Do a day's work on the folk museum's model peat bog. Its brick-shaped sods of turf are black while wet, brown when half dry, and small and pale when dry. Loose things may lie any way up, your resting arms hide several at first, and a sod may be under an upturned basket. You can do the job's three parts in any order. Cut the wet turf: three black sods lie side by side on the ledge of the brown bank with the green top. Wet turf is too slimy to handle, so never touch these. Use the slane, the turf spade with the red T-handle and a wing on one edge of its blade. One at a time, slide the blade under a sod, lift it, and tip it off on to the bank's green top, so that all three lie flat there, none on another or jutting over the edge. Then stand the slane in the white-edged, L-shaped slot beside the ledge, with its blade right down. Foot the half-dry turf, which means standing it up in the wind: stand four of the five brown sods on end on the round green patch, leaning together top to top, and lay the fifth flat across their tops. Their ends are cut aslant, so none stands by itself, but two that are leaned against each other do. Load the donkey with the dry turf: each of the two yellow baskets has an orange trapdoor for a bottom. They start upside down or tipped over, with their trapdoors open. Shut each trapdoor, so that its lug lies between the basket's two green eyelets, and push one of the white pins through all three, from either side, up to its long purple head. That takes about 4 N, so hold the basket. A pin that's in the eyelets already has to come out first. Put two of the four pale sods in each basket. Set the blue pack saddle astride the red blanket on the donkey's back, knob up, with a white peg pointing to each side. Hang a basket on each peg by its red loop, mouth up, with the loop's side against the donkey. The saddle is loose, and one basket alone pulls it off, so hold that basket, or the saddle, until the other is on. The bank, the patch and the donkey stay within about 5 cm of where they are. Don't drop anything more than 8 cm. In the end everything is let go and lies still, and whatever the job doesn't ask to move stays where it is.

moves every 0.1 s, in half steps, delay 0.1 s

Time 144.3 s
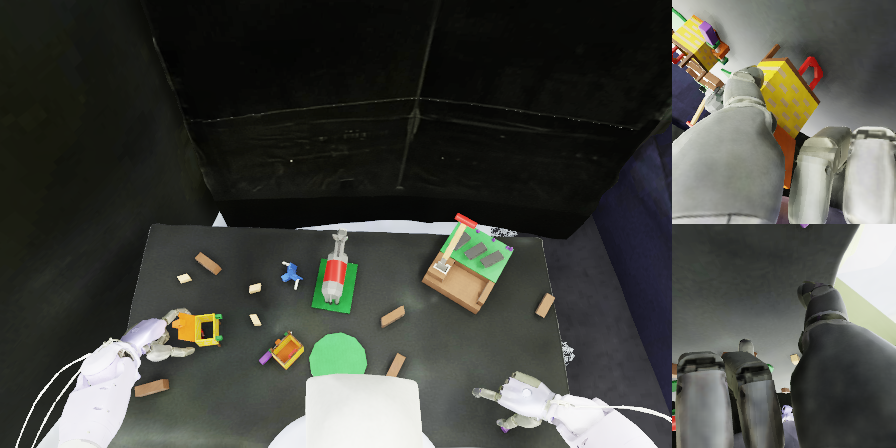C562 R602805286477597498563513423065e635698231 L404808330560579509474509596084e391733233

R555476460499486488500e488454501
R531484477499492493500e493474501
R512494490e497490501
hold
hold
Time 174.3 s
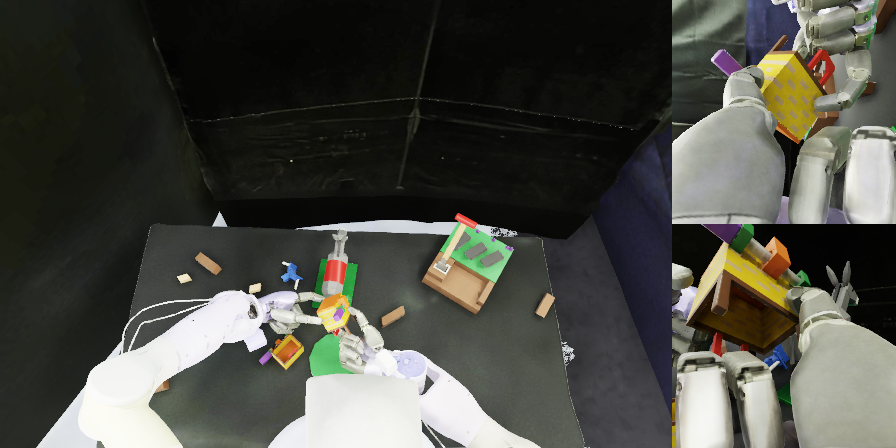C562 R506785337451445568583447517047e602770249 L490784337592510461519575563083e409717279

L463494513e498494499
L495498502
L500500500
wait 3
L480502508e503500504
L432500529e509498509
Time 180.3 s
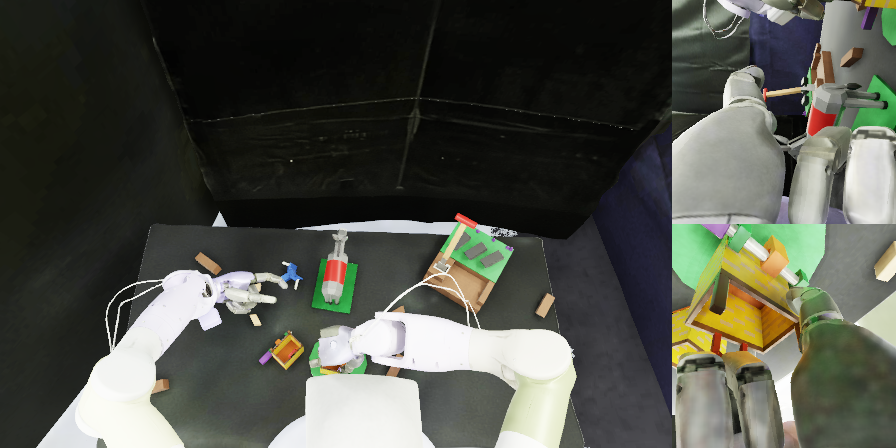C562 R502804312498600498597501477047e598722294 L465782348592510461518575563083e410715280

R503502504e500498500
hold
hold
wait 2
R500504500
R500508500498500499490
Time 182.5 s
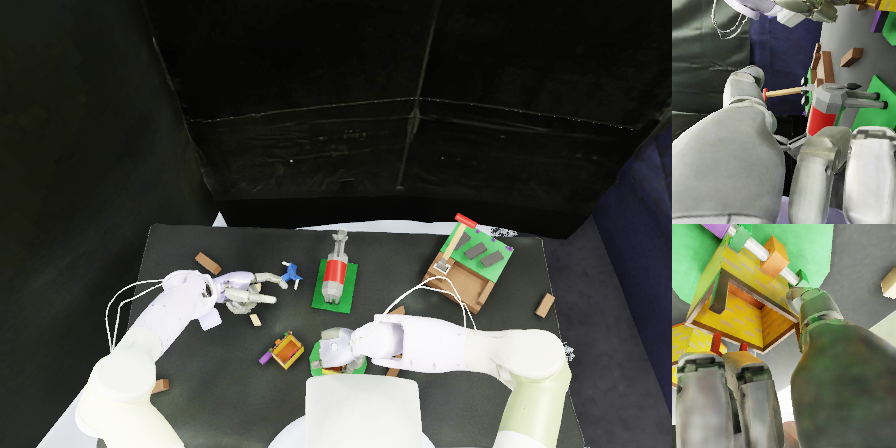C562 R503809312499600499598501478047e596724295 L465782348592510461518575563083e410715280

hold
R500500500498500499523
R500500500498500499523
R500500500500500500516
hold
hold
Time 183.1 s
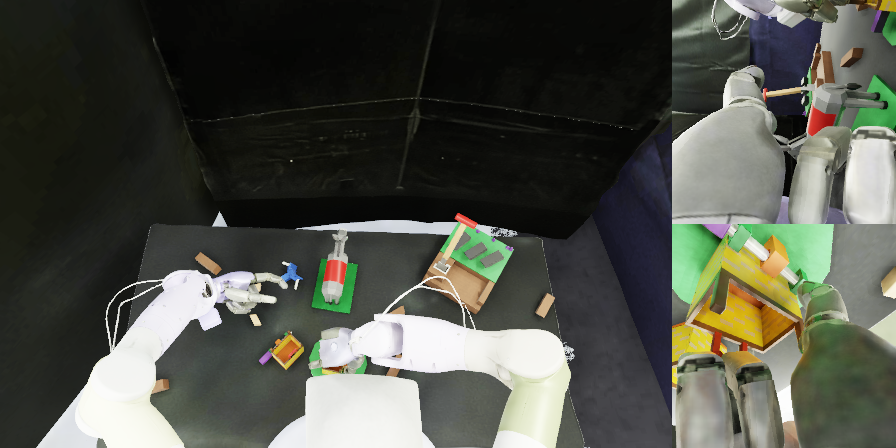C562 R503809312499600498598500478065e596723295 L465782348592510461518575563083e410715280

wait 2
R500488500
R500476500
R500472500
R500472500
R502472501
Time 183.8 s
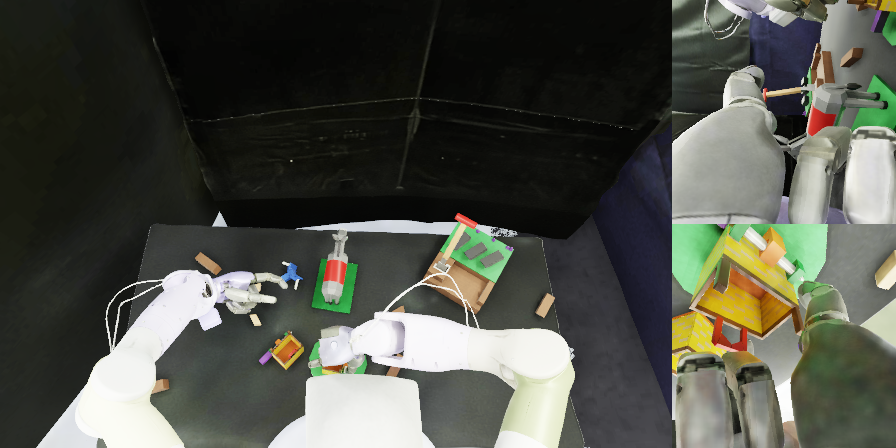C562 R503804312499600498598500478066e597722294 L465782348592510461518575563083e410715280

R502484501
R500494500
hold
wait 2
L498502499e500500500
L497508496505502504500e498500499
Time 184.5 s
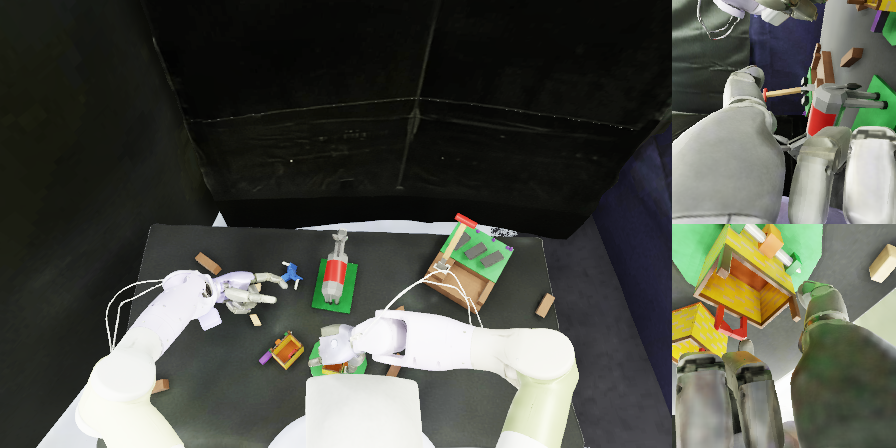C562 R503801312499600498598500478066e598720294 L465782348592510461518575563083e410714280

L495516496512506512500e496496498
L491522496515508519500e496494498
L487526494520510523500e495492496
L483528494525514526500e494490495
L478528494531516527500e495488496
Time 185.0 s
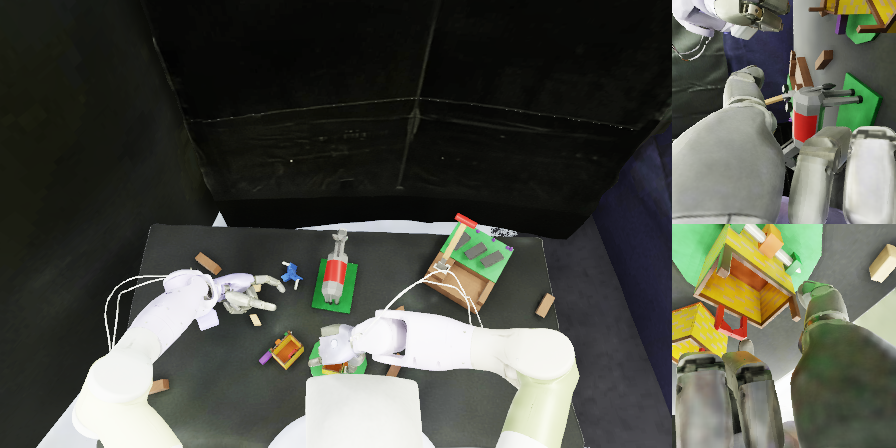C562 R503801312499600498598500478066e598720294 L463787346585530457512568572083e409713280

L478528496535520528500e494488495
L477526497537524529500e494488495
L477522497540528528500e494488495
L477518497540530527500e493486492
L479514498541532525500e493488492
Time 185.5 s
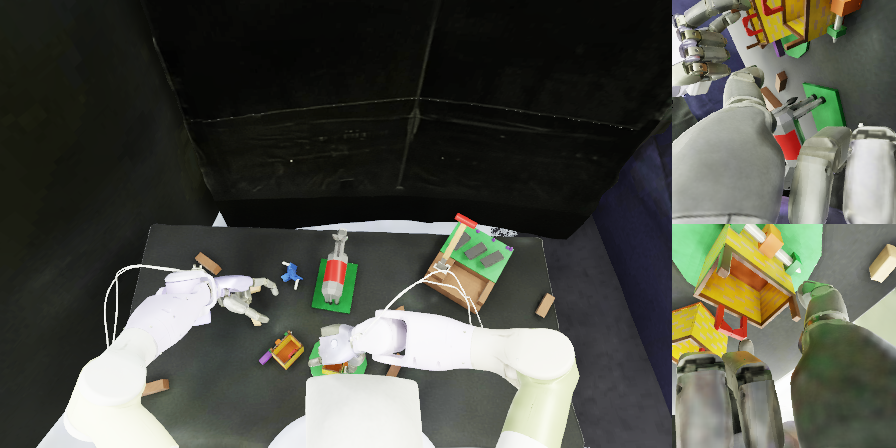C562 R503801312499600498598500478066e598720294 L457794345562565457515543589083e407710278

L479510497540534524500e493488492
L481506497539536521500e493488492
L486502497536536518500e495490493
L489500495532536516500e495490493
L491498496527534513500e495490493
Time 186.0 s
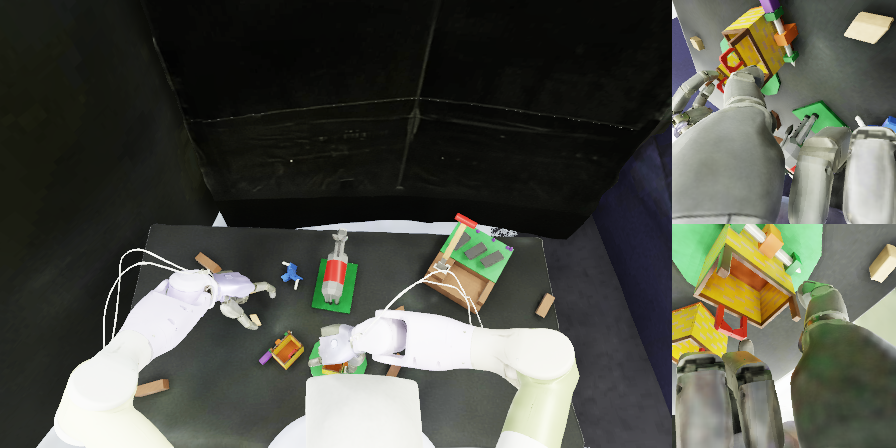C562 R503801312499600498598500478066e598720294 L453796344534589470539516591083e405707276

L494498495523528511500e495492496
L496500494519524507500e495494496
L495500496513518504500e497496496
L497500496507510504500e499498497
Le498498499
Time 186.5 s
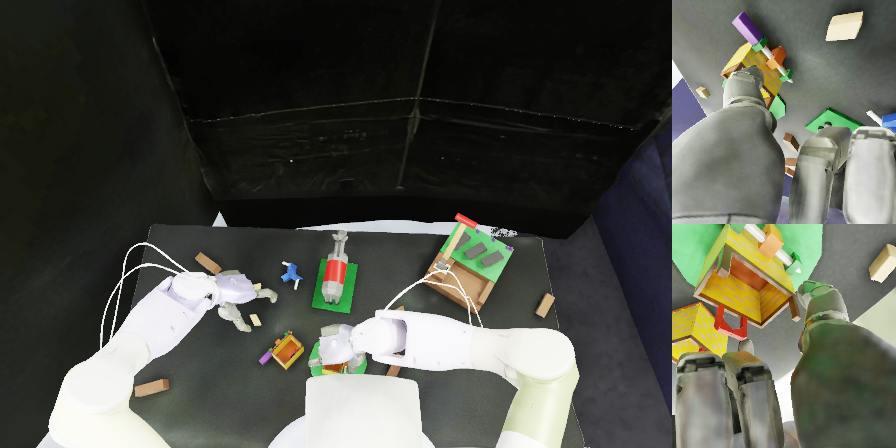C562 R503801312499600498598500478066e598720294 L451796343521596480558504581083e405705275

hold
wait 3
L496506500503502504500e502498501
L487522503512506512500e503498504
L482540505523512525500e505496507
L479548506531518528500e509492509
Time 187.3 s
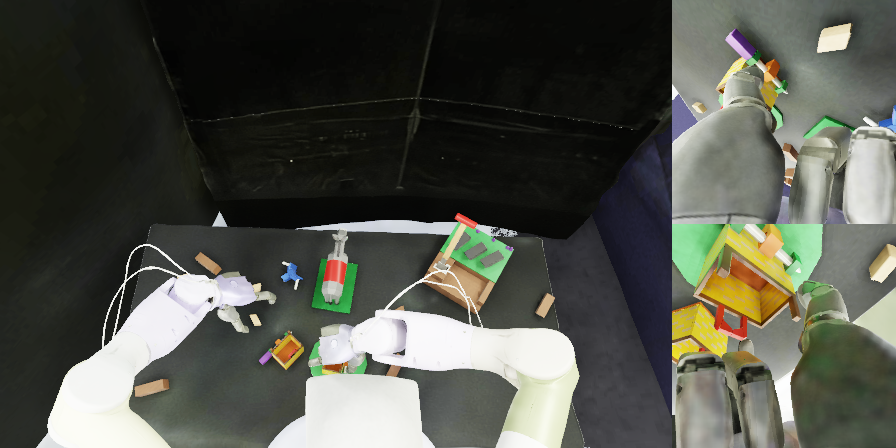C562 R503801312499600498598500478066e598720294 L449800343513598486561503579083e405704276

L484544505536524527500e512492512
L492536503538528523500e512490512
L504526497534530517500e513490511
L511518492529528510500e511492510
L512510488521522503500e508492506
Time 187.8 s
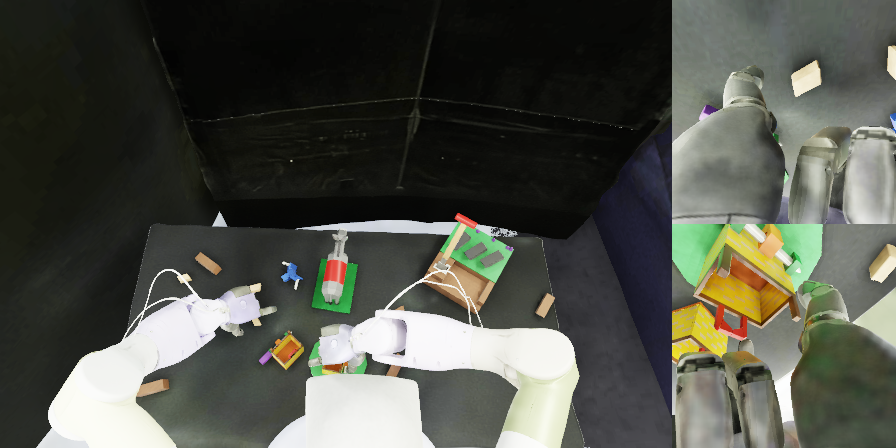C562 R503801312499600498598500478066e598720294 L447809343493598519578494562083e408702278

L509504491511514501500e505496504
L504502497504506500500e502498501
hold
hold
hold
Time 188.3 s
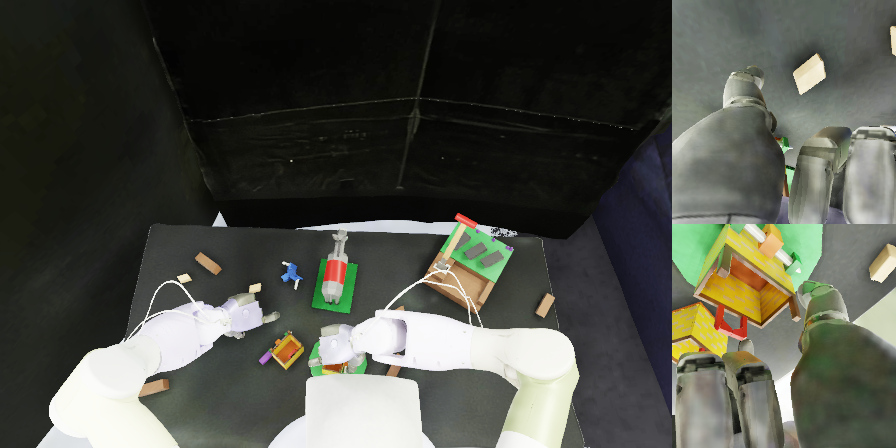C562 R503801312499600498598500478066e599721293 L449810342494596527583490554083e409701279

hold
R502502492496504503500e510508494
R505504467488516514500e537528474
R515502443479532525500e568546449
R525498435474542530500e585550426
R534492441475544528500e583542416
R536490453480540522500e568526420
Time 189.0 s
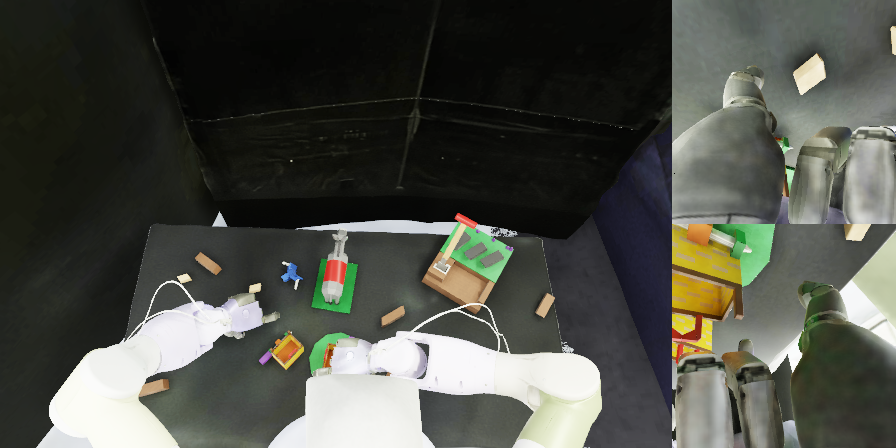C562 R506801301479597486588513454066e611728283 L449810342494596527583490554083e409701279

R527492473488528512500e543512445
R512498490494510504500e515504478
hold
hold
hold
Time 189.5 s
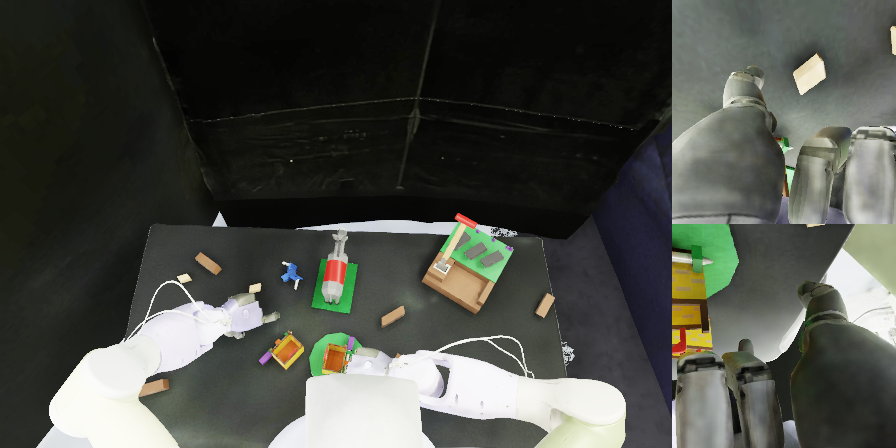C562 R510799296469593483579515440066e620732272 L449810342494596527583490554083e409701279

hold
R506508492496508503500e508504488
R523528476488528510500e524512460
R548550457478550514500e539514430
R568560444471562513500e543508417
R574552445473558509500e538498423
R555534460481540502500e524492447
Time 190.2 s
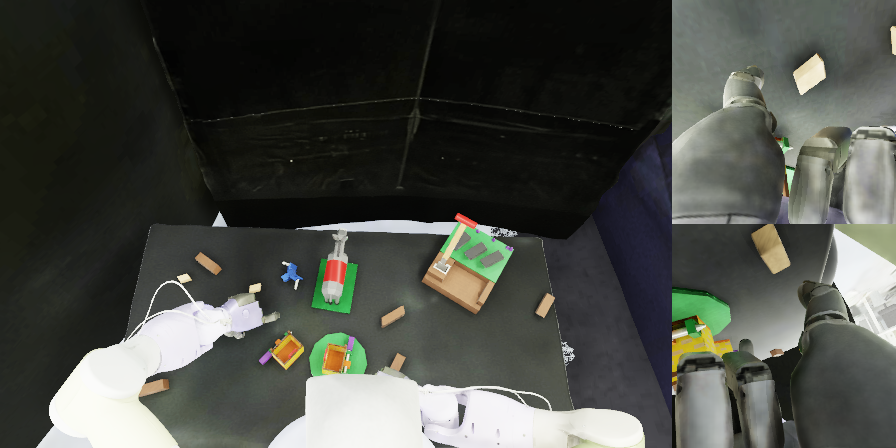C562 R521809286453587483549509413066e627734260 L449810342494596527583490554083e409701279

R523514485492516498500e508496479
R504502497
hold
hold
hold
R496506498500502500467 L499504502500502500460
